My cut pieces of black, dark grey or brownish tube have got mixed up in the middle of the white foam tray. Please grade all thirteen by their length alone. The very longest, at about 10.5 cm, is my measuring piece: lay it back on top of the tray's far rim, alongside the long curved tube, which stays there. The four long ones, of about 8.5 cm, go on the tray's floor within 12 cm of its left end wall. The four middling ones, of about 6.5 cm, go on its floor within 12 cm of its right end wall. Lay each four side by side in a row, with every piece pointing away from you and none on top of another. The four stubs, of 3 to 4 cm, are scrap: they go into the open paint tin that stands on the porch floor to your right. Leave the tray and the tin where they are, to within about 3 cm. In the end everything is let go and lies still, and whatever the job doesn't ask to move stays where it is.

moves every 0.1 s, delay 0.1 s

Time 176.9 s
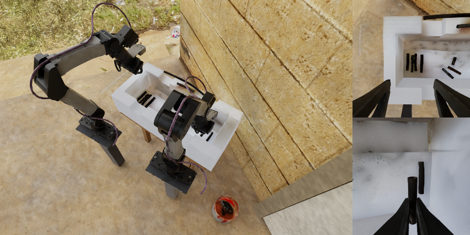C559 R538738373523597503580482442009 L454689434522591534583500444060

R503499508506496500500 L499486498
R501501509506496500500 L499487498
R500504508505497501500 L499487498
R500501509505497501500 L499487498
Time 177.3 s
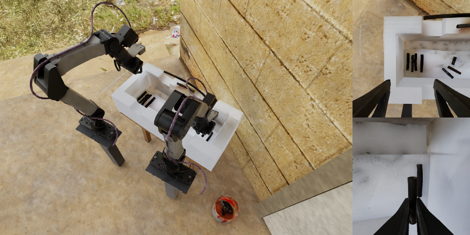C559 R539739372524597504581482444009 L453689434522591534583501444060

R500498509505498501500 L499489499
R500496509506498500500 L499494499
R500496508505498500500
R500496508505498501500
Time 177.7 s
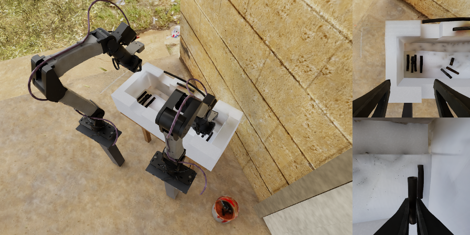C559 R539740373524597504581483444009 L453686433524590535582500443060

R500495509505498501500
R500495508505499500500
R500495506504499500500
R501495505503499499500
